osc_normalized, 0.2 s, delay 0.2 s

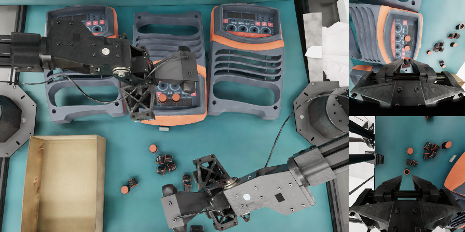R -186 -95 69, -3 12 -99, 96 28 0, 31. L 37 43 131, 2 -11 -99, -100 -9 -1, 20. Camera -128 -12 675, 20 -2 -98, -2 -100 1

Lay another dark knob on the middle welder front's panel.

[0.001, 0.005, -0.056, 0.000, 0.000, 0.000, 0.01, -0.001, -0.001, -0.033, 0.000, 0.000, 0.000, 0.83]
